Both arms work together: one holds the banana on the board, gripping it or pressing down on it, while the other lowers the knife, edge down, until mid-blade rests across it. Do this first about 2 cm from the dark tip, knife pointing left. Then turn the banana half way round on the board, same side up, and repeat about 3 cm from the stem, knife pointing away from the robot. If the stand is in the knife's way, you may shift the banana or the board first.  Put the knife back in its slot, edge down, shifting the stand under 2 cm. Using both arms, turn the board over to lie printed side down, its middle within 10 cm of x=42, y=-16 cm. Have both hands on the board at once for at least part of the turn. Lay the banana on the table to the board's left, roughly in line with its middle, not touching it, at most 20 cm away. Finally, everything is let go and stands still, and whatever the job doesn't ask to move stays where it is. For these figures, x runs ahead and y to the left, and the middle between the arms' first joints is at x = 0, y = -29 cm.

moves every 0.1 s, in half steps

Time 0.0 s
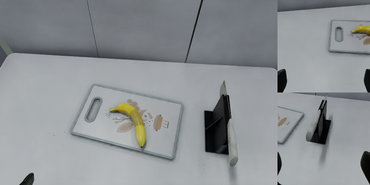C555 R573620263495553585600497507100 L426624282509553584599506485100

R508506515489506507493 L509484509495512511500
R513512531477512512493 L516468521488524521500
R515516551469518515487 L523456532485534528495
R514512563469520513491 L530454539485538530495
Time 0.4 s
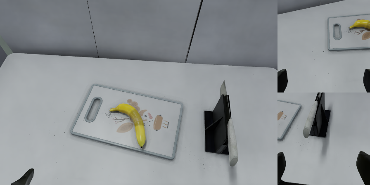C555 R573623267496563578600503503089 L427620284511558581596514476098

R505514574471522507486 L535458545485540530494
R498516579474522505489 L537462551485540528500
R496510559486516501494 L526476536490528517500
R497498534496510500500 L516488519495514509500
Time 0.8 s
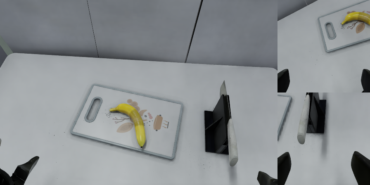C555 R573627277500576566599507492075 L432614291517567573586526456092

R488502539496510496490 L521488526493518511500
R473514557491512495490 L530482543490530517500
R479512548494510497495 L526484538491524513500
R471514551497508494492 L527488546492528517494
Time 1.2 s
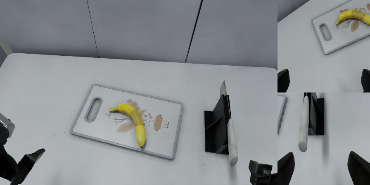C555 R570629283506579561599504485066 L435612296521571567578529445092

R459518556497506492492 L532488555490534521494
R466512546500504496495 L526490544493528515500
R460514544502504496492 L535496549493530515500
R450520545501502494492 L542500556489534515500
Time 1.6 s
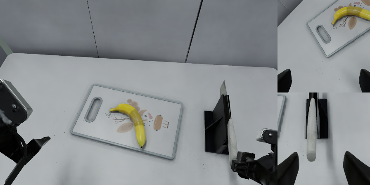C555 R564633290510581558599500483053 L439611305523577559563534431087

R459516534 L535500547493526511500
R478504522 L537504551493530511494
R491498511 L544510558491534513494
R495496509 L539506548493530511500
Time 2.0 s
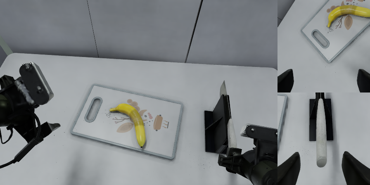C555 R560635292512581558598498482051 L443612312525582552550535421082

R497494508 L541514550493532511500
R497494508 L546522556491534511500
R499496506 L541516548493530507500
R498498504 L545526550493532507494
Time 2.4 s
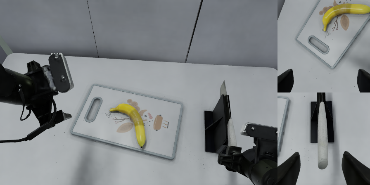C555 R560634293512580559598498482051 L449616322527587541531533411080

L549532553493534509494
L547530548493530507500
L547536548493532507500
L549540549493534507500
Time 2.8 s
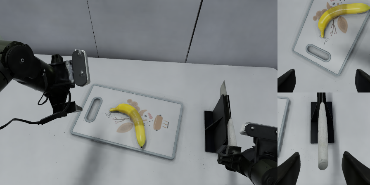C555 R560634294512580559598498482051 L456622330528591532513529405076

L549540545495532507500
L549546543492532505494
L551552543492534505494
L550552541492532505500
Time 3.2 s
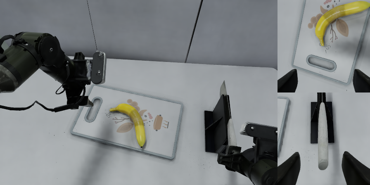C555 R560634294512580559598498482051 L461630337528593524497526403071

L550558537492534505500
L550562535492534503500
L550566533492534503500
L549570529492534501494
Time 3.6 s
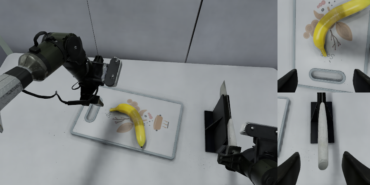C555 R560634294512580559598498482051 L469642344528595513476520405070

L549570525492532501494
L548568521494532501500
L538550516496524500500
L533544511496520498500
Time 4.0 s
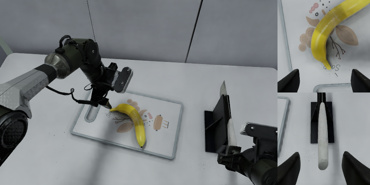C555 R560634294512580559598498482051 L475653348528596504461515409066

L529538509496516498500
L527536507498516498500
L525532506498514498500
L522526504498512498500
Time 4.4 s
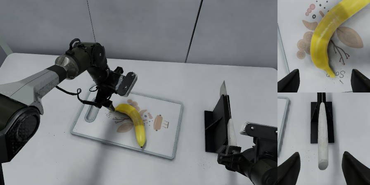C555 R560634294512580559598498482051 L477659349527596501455514412066

L522522504498510496500
L520518502498508496500
L518516502498508496500
L518516502498508498500
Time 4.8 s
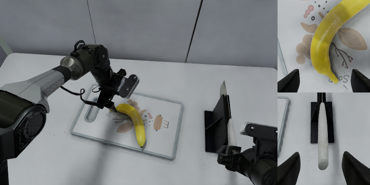C555 R560634294512580559598498482051 L479662350527596498450513414066

L518516502498508498500
L516512498498506498500
L512508499
L510502497
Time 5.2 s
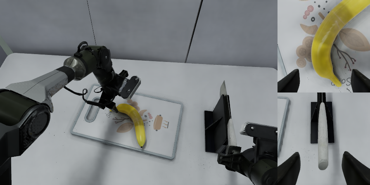C555 R560634294512580559598498482051 L480664350527596498448512415066

L510500497
L510500497
L510500497
L508502497
L506502499
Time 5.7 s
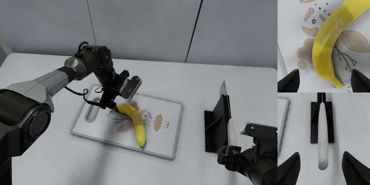C555 R560634294512580559598498482051 L481664350528596497448513416066

hold
hold
hold
hold
R506520520492498501494 L514514499503500514495
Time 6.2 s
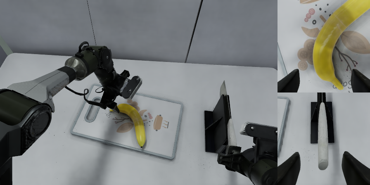C555 R560635294512580559598498482050 L481665350528596497448513416065

R510542537484498502494 L528528497505498530495
R511554547482496502494 L532540497508498537500
R507558546484496504500 L522546496506496538500
R504552538490498503500 L506548497503496526500
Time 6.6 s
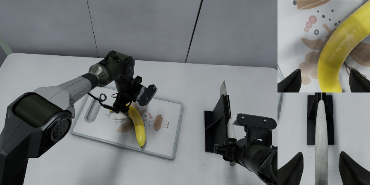C555 R562644301512585551599496483043 L488671350512599501445507417061

R503544532 L494548501502496516500
R502534522 L490540503501498508500
R506526516 L490530505
R507518505 L488518505
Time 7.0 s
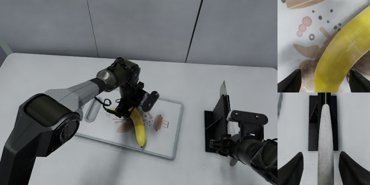C555 R561648305510586550599497484043 L488676349508600500445505416061

R508512497 L488510505
R508508495 L486506503
R507508493 L488506503
R507508493498502500460 L486506503500498504460
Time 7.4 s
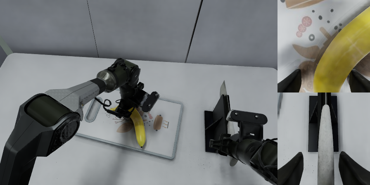C555 R561649306510586551599498485043 L488677349509600500445505416061

R507506493498502500460 L486504503500498504460
R506504495498500500473 L490504503500498504460
R504502496498500500483 L492504501500498502465
R502502496498500500483 L494502501500498502466
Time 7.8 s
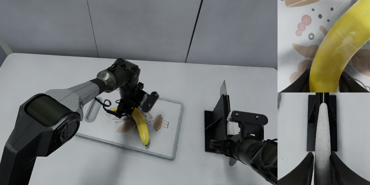C555 R562649306510586550599497484018 L488677349508600500446505416035

R502502496498502500483 L496502500500500502466
R504490496502502502490 L496504500
R503476494508502503490 L496504500
R503454492517500506490 L496504500
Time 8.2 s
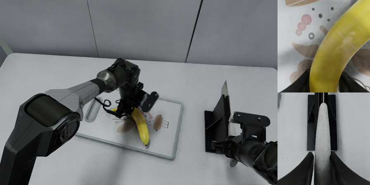C555 R562648304510585552599499484018 L488677349508600500446505416034

R502434496525500510490 L498504500
R502422516527500509490 L498504500
R501418532527500509490 L498504498
R501430534525490506490 L498504498
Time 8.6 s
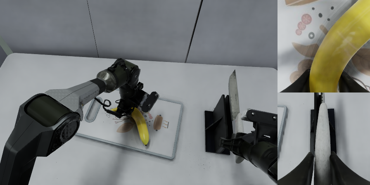C555 R564640305507579561598505483018 L488677349508600501446505416034

R499436532522480504490
R494454523518466502490
R489464515514456501490
R487474509514450499490
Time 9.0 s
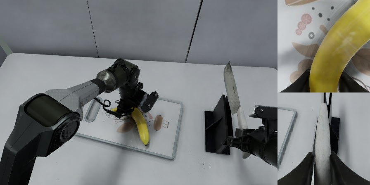C555 R565636307495577564600507500018 L488677349508600501446505416034

R488480503514446497490
R490484501514446497490
R492486497514444497490
R489490493512444495490
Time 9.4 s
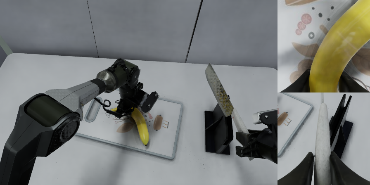C555 R565636307477575562596506528018 L487677349508600501446505416034

R489494491510444495490
R489500487506446495490
R489500487506446495490
R487500487508446495490
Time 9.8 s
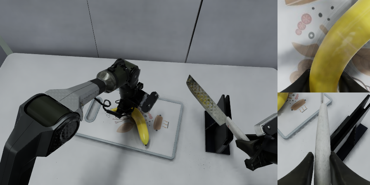C555 R565639304464575555585504552018 L487677349508600501446505416034

R485500487508448495490
R483502486506448497490
R481504486506448497490
R475508488506446497490
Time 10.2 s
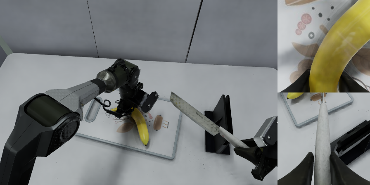C555 R563641302450576542565501576018 L487677349508600501446505416034

R471512489506446495490
R459518494504446496490
R448522499503446494490
R433524513504450496490
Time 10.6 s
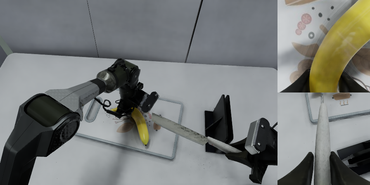C555 R557646302442577527542499591018 L487677349508600501446505416034

R426526525504456496490
R429524533504466496490
R430520545504474496490
R431514551504482498490
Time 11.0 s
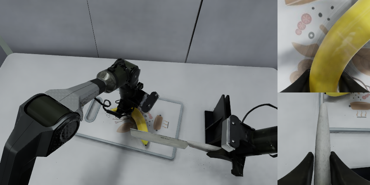C555 R546652306441579515523499597019 L487677349508600501446505416034

R435510551504486500490
R453502537504492502490
R459500532502494502490
R461498532
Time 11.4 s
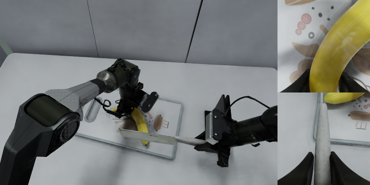C555 R539654312441580512517498599019 L487677349508600501446505416034

R461498532502496502490
R467496527
R470494523
R472494521502498504490
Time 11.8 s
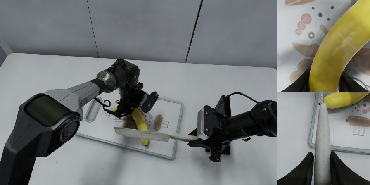C555 R536656315441580511515497599019 L487677349508600501446505416034

R474492521
R474492521502498502490
R474492521
R477492516
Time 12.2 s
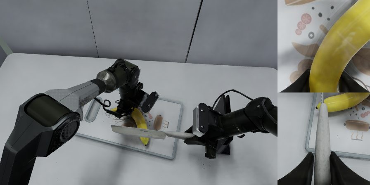C555 R533656317441580511514497599019 L487677349508600501446505416034

R483492512
R487492509
R487490509
R487490509
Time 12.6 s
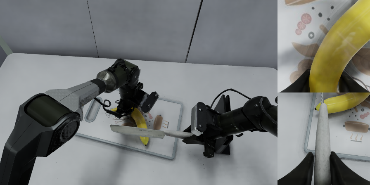C555 R532656318441580511514497599019 L487677349508600501446505416034

R491492507
R494494503
R496496500
hold
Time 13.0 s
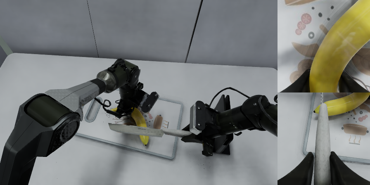C555 R531655318441580511514497599019 L487677349508600501446505416034

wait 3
R512504497500498498490
R526508495499498494490
R538510494499498492490
R545514491497498490490
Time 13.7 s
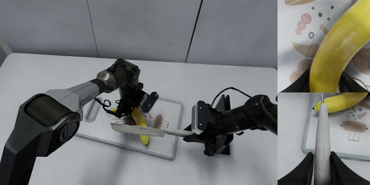C555 R534656319442581511514496599019 L487677349507600501446505416034

R541514488497496490490
R535516487497496490490
R523516488499496492490
R515518488497498494490
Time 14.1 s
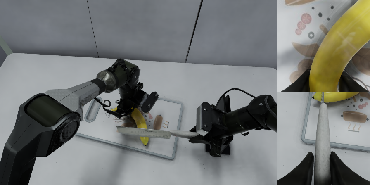C555 R537657318445583510514497599019 L487677349507600501446505416034

R511518491
R511518493
R509520493
R509520493499498494490
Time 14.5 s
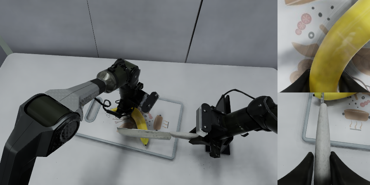C555 R538658318445583510514497599019 L487677349507600501446505416034

R509518493499498494490
R509516493
R507518491
R507518491
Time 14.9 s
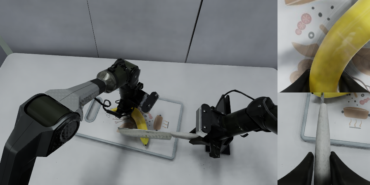C555 R538659318446584511515497599019 L487677349507600501446505416034

R507518491499496494490
R505518491499496494490
R505518491499496494490
R505518491500496496490
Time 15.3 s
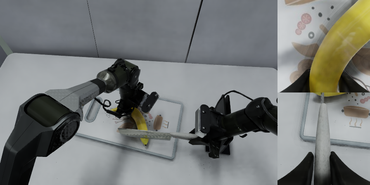C555 R538660318447584511514496599019 L487677349507600501446505416034

R507520491499496494490
R500500500500500500490
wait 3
R502506496
R501510492
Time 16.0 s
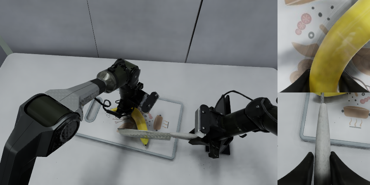C555 R538660318447584511514496599019 L487677349507600501446505416034

R501508492
R501508492
R501508494
R501506494
R501506494
R503506494
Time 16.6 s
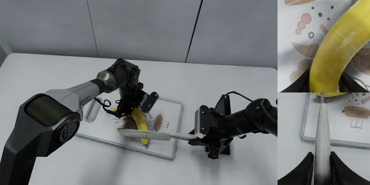C555 R538661318446584511515497599019 L487677349507600501446505416034

R504506496
R502504498
hold
hold
R502480498 L500500500
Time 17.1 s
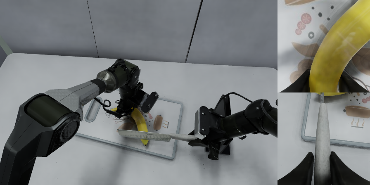C555 R538661318447584511514496599019 L487677349507600501446505416034

R502456498
R504444496500494500490 L500498500
R505442493500490500490 L502496500
R511454489498482502490 L494482499500482498490
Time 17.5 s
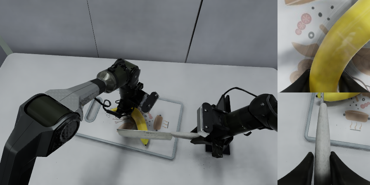C555 R538655317447584510511496599019 L487677349507600501446505416034

R519468484498476502490 L487466495500466498490
R517478488498482500490 L481470492500452500490
R512484495500490500490 L483474494502448498490
R506488499 L489474493504446498490
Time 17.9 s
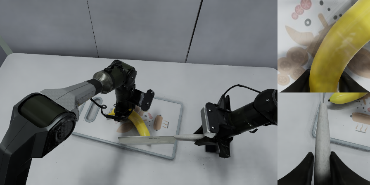C555 R540653315446584503502497600019 L482677346504600500468501405034

R504488504 L492474497506448495490
R504488504 L496474496508448495490
R504488504 L496474498508448495490
R504490502 L498476498508446495490
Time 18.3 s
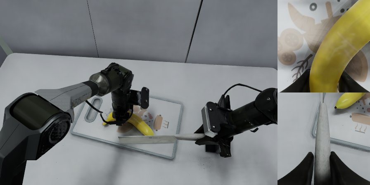C555 R540652315446584503502497600019 L479677343502600501496501400034

R502494502 L500476496507446493490
L501476494507446493490
L501476494508446495490
L503476494508448495490
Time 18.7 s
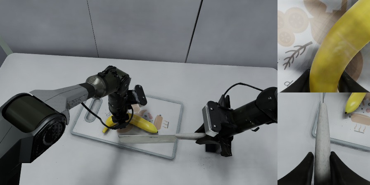C555 R540651315446584504502497600019 L477677340500600502523502403034

L505476493508448495490
L507478493508448495490
L511478491508448495490
L513478491508448495490
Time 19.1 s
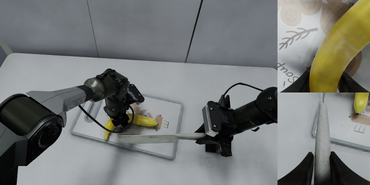C555 R540651315446584504502497600019 L475677337497600503553504415034

L515480492509448493490
L517486492509446493490
L517492492510446495490
L517496492508448495490
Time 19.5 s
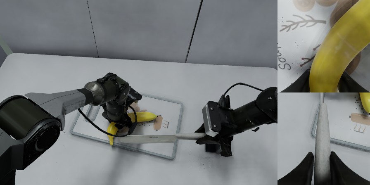C555 R540651315446584504502497600019 L475677334495600504573506432034

L517500490506448495490
L517500492504464496490
L517498492502480496490
L519498492502494496525
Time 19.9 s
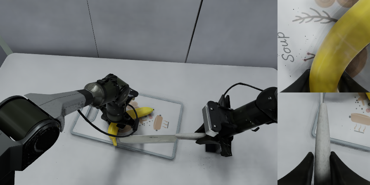C555 R540651315446584504502497600019 L475677334493600506586509450036

L521498492501498494525
L521498492499498494520
L522496496
L518496496
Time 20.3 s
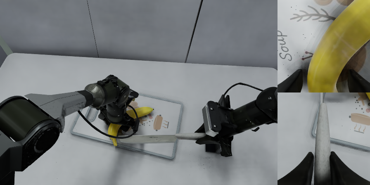C555 R540651315446584504502497600019 L475678333493600506586509450057

L518496498
L518496498
L516472498497512486500
L512446501494526479500
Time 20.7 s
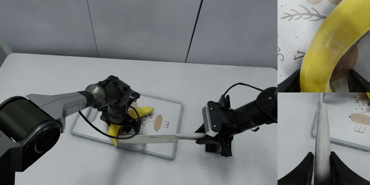C555 R540651315446584504502497600019 L478677331497600504585504448058

L506424503493536471500
L503408508495540466500
L523428528495536470500
L547452546497532472500
